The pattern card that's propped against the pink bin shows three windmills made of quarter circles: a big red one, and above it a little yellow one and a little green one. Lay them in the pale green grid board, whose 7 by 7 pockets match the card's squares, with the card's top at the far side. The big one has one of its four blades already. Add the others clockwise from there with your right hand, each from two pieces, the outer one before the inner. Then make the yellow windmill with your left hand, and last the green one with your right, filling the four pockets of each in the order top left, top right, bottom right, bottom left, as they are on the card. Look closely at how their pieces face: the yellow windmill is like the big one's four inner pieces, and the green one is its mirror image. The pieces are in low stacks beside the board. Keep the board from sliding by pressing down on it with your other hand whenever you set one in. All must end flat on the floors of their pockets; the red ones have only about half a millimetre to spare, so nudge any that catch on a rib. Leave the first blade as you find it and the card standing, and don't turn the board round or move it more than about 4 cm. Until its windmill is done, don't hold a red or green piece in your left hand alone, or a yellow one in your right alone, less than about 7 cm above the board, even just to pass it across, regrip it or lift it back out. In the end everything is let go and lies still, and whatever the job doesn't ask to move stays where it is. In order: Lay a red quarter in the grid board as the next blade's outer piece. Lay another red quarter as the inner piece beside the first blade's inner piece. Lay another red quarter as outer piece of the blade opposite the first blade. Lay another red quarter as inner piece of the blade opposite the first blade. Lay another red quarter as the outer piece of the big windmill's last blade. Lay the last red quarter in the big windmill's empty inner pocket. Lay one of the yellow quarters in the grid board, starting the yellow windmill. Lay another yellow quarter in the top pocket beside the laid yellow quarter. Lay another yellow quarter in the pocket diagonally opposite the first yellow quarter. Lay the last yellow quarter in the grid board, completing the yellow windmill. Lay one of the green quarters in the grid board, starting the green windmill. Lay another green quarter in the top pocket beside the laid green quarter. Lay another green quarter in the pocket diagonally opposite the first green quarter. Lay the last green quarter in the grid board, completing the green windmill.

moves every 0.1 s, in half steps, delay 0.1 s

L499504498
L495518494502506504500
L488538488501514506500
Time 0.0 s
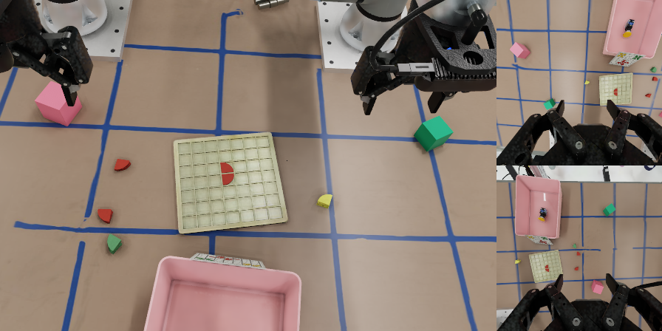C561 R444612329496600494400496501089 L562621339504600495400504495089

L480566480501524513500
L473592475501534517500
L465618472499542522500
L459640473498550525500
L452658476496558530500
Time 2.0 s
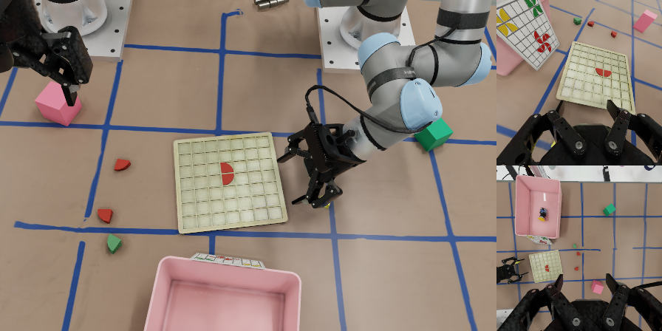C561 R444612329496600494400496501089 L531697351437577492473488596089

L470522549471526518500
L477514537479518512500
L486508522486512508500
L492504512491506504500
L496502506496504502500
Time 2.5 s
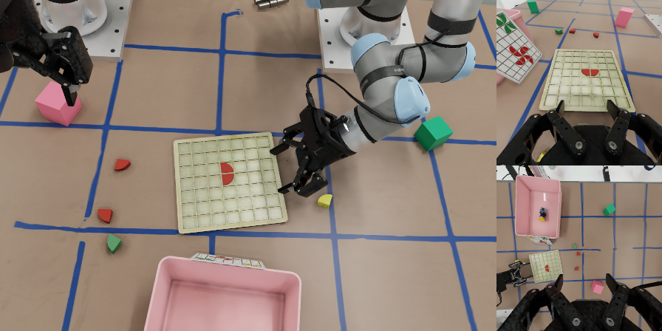C561 R444612329496600494400496501089 L527700358430571490485499599089

hold
hold
hold
R500502500
R500508500500494500500
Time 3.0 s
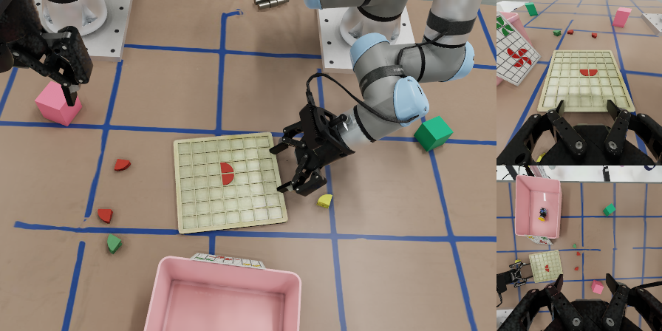C561 R444612329496600494400496501089 L527700358430571490486499599089

R501518497500488500500
R503530497501480502500
R503542497503472501500
R505554496503464501500
R505568496503456503500
R505580496503450503500
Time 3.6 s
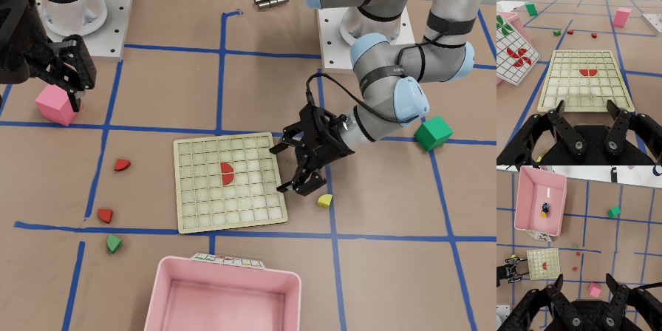C561 R445617329496600494401495487089 L527700358430571490486499599089

R505592498503442503500
R507602501505436502500
R507610506505430502500
R507618510505424502500
R507624515505420502500
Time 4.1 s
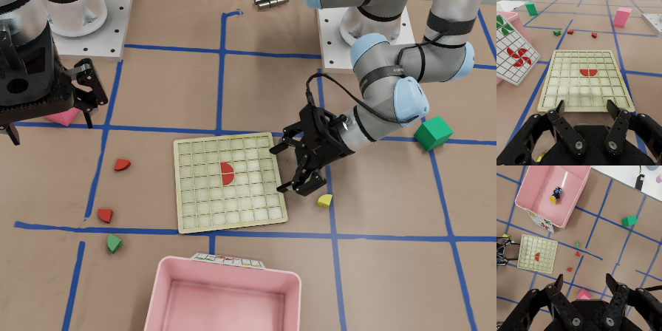C561 R446632329497600495410495456089 L527700358430571490486499599089

R506630519505416502500
R507632525505414502500
R507634530505410502500
R506636537505408502500
R506636543505408502500
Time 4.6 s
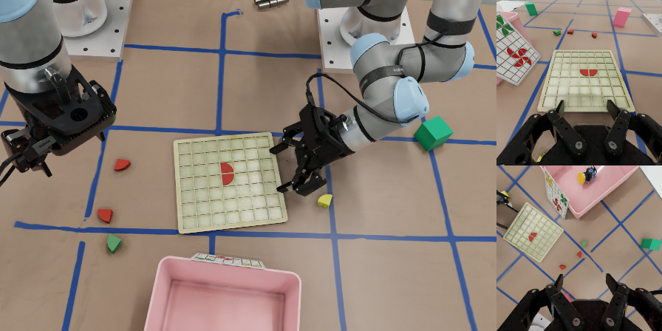C561 R447652332497600497438496422089 L527700358430571490486499599089

R507634549505408502500
R505632555505408502500
R505628559504408500500
R505622564504410500500
R505618568504412500500
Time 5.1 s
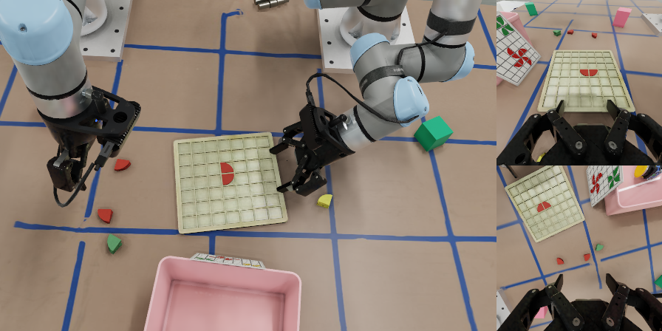C561 R447672340498600498482498402089 L527700358430571490486499599089

R504610571504414500500
R504604571504418498500
R504596571504420498500
R503588569502426499500
R502580567502432499500
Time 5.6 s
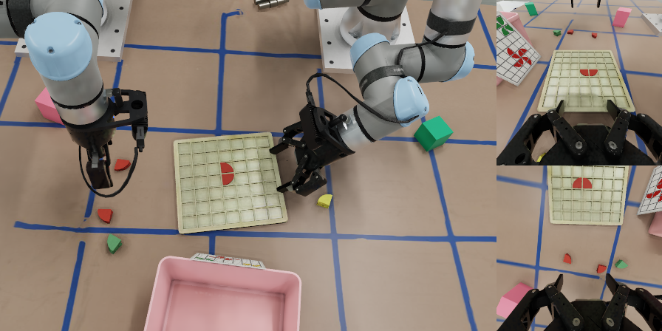C561 R448687351499600500525500403089 L527700358430571490486499599089

R500570564502438499500
R500562559502444499500
R502552552502450499500
R500542544502458499500
R500534535502468499500
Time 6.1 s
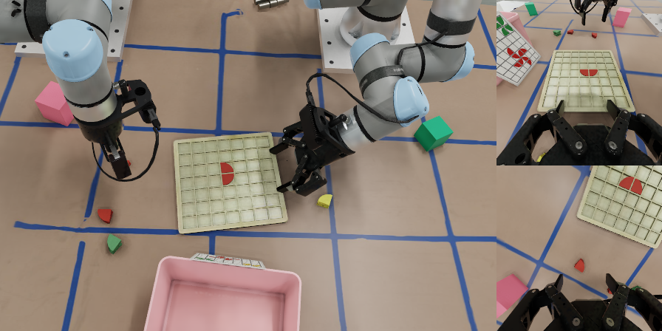C561 R448697359499600500553500415089 L527700358430571490486499599089

R500524524502476499500
R500516515500486500500
R500508509500492500500
R500504504
hold
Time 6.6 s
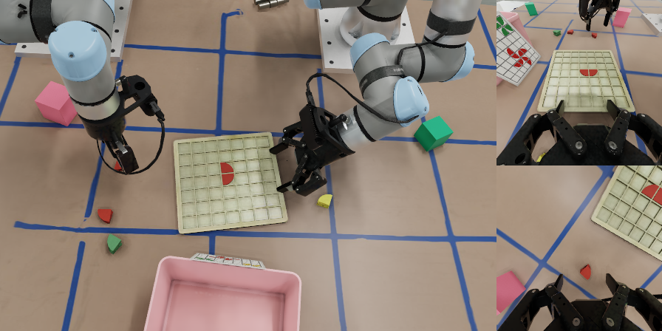C561 R448700362500600501561501421089 L527700358430571490486499599089

hold
hold
hold
R501502497500500500460 L500504500
R501502497500500500460 L500506500
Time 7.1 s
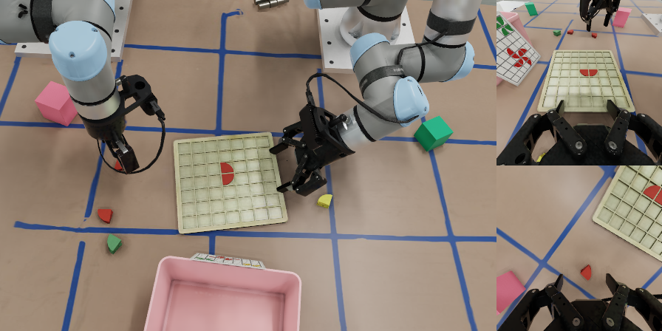C561 R448700363499600500561501421089 L527700358430571490486499599089

R500504496500500500460 L500510500
R500504496 L499512503
R501502493500500500460 L499514503
R501502493500500500475 L499512503
R501502493500500500490 L499512503
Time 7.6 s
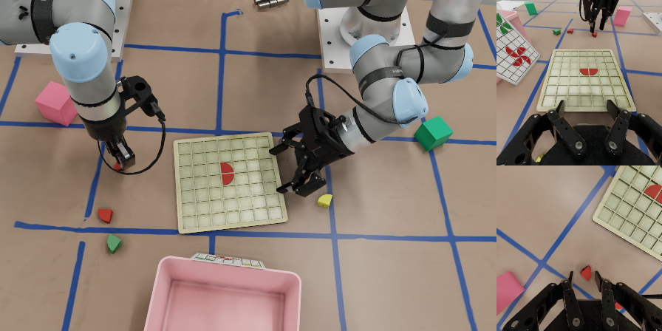C561 R448701362499600501561501421049 L527702358430571490486500599089

R501502493500500500490 L500510500
R499502494499500498494 L500510500
R499502494 L500510500
R500500496 L500508500
R500502496 L500508500
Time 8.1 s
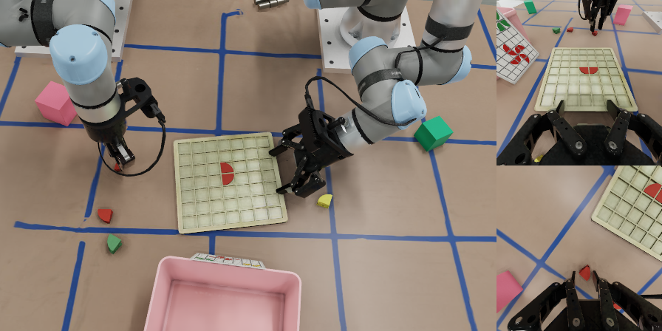C561 R448701362500600500562500421040 L527703358430571490486499599089

R499504498 L500506500
R499506498 L498504501
R500508500 L498504501
R500508500 L498504501
R500508500 L499504503
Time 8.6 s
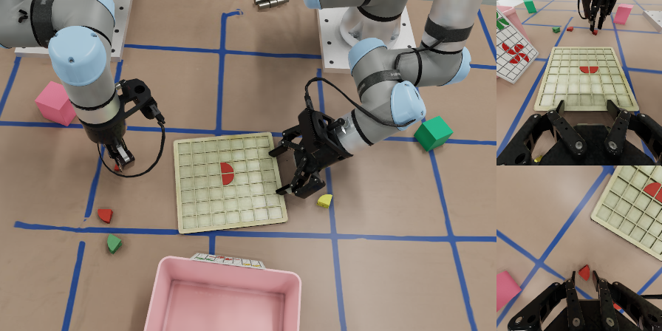C561 R448702361500600500562500421040 L527704358430571490486500599089

R500506500
R500504500
hold
hold
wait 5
R500500500501500502461
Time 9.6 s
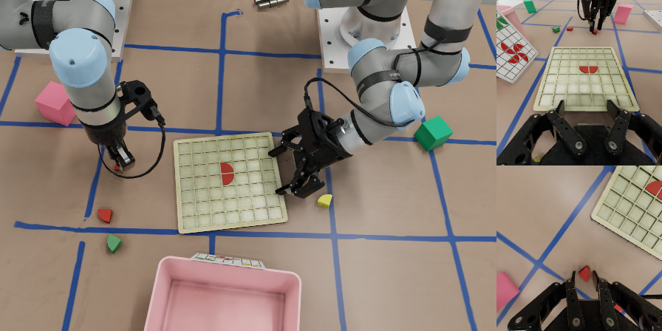C561 R448703361500600500561500421040 L526704358430571490486500599089

R500500500501500502461
R500500500501500502461
hold
R501500497500500500470
R500500500500500500476
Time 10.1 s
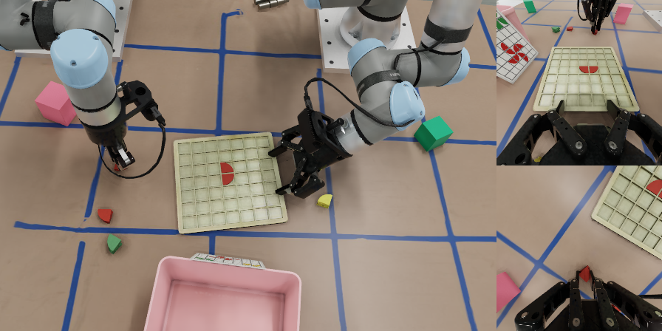C561 R448703361499600501561501421025 L526704358430571490486500599089

R500494500499500498476
R500490500499500498476
R500476500
R500464500
R499450498
R499440498
R499450498
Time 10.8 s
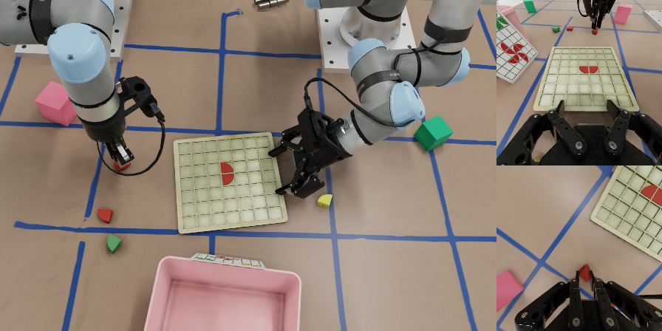C561 R448698361500600501561501421025 L526704358430571490486500599089

R500464500
R500478500
R500488500
R500492500
R499494498
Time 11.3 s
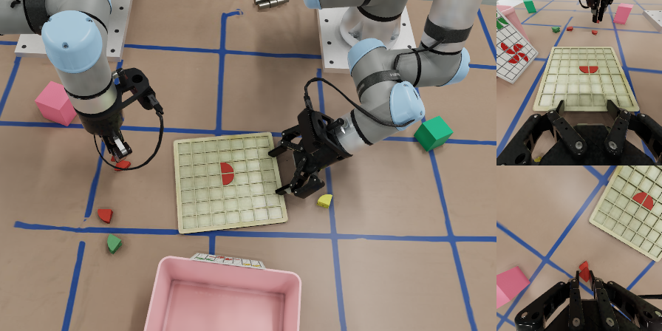C561 R448694361500600501561501421025 L526704358430571490486500599089

hold
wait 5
R503502501
R506502499501504502490
R513504499501512502490
R520504495501520502490
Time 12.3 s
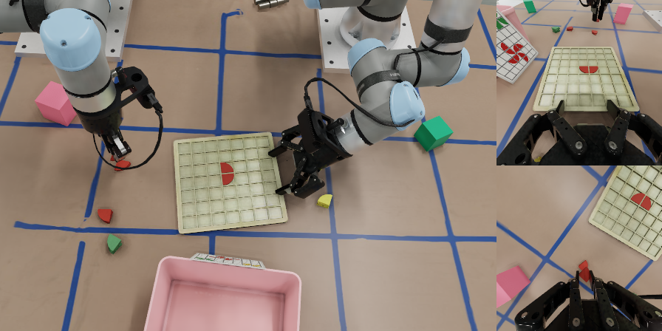C561 R448693361500600500561500420025 L526704358430571490486500599089

R528506494500528500490
R536508492500536500490
R547510492500544500490
R555510490500550500490
R562512492500556500490
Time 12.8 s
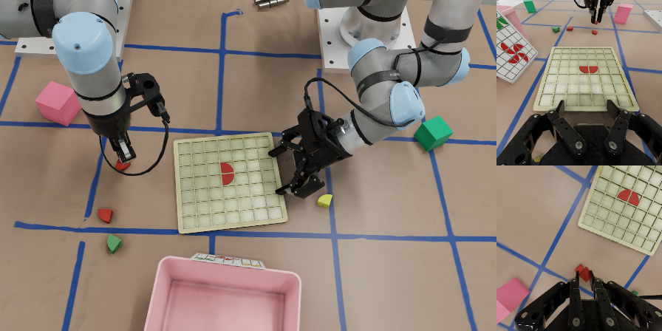C561 R454694360500600500546500411025 L526704358430571490486500599089

R567512492500562500490
R571514492500566500490
R576514494500568500490
R579516495501570502490
R582518498501572502490
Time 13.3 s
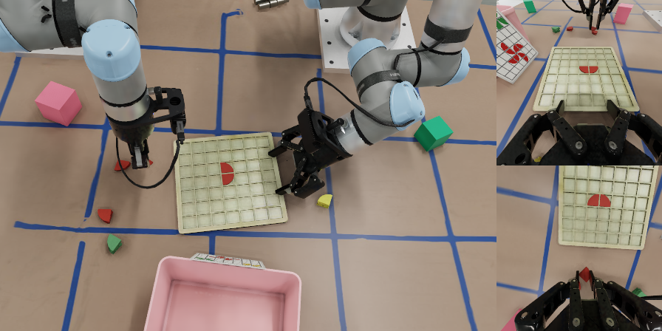C561 R464696359500600500514500401025 L526704358430571490486500599089

R583518500500572500490
R584518501500572500490
R583518504500570500490
R579518506500568500490
R576520507500564500490
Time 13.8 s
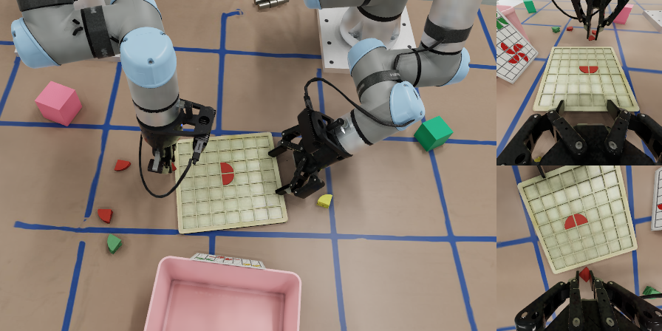C561 R476698359500600500477500403025 L526704358430571490486500599089

R572518509500560500490
R566518510500554500490
R560516510500548500490
R551514510500540500490
R541512508500532500490
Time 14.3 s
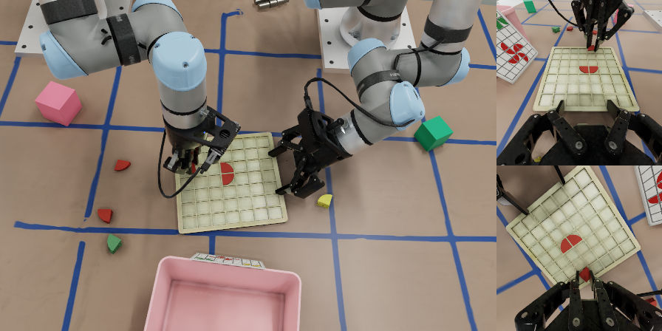C561 R487701360500600500450500414025 L526704358430571490486500599089

R529510506500524500490
R518506505500514500490
R510504502500508500490
R505504502
hold
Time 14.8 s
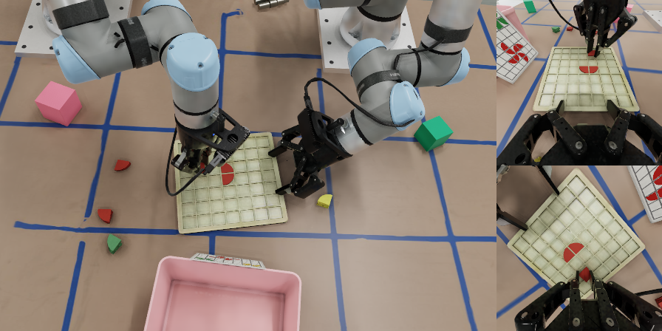C561 R490701360500600500442500419025 L526704358430571490486500599089

hold
hold
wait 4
R500504500500498500490
R499508498500496500490
R499508498
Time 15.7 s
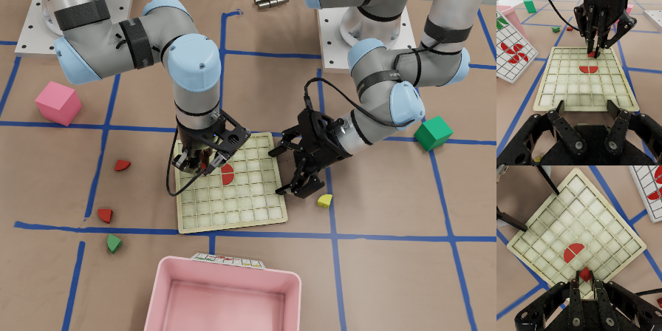C561 R490702361500600500442500419025 L526704358430571490486500599089

R500506500
hold
hold
R498500501502500499514
R498500501502500499507
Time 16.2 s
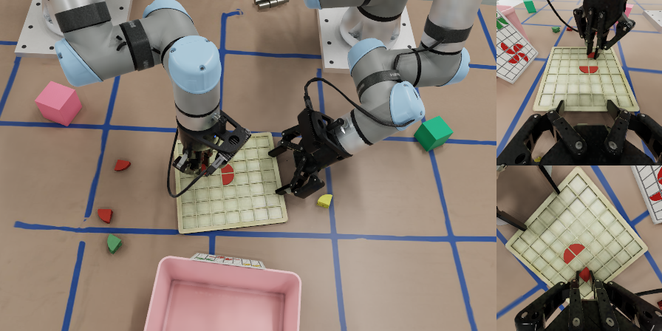C561 R490703360500600500443500418025 L526704358430571490486500599089

R498500501502500499507
R498500501500500500507
R503500507500500500507
R508500514
R508500514
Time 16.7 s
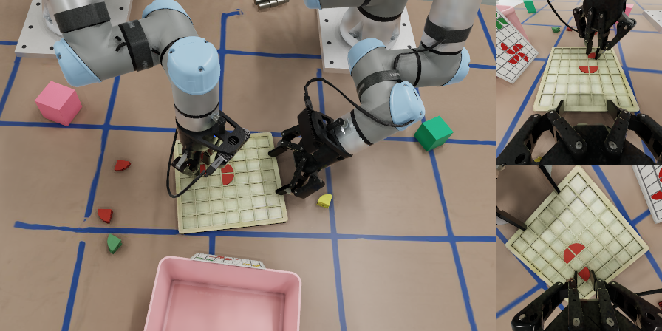C561 R490703361500600501443501418032 L526704358430571490486500599089

R509500511
R505498506
R503498503
hold
hold
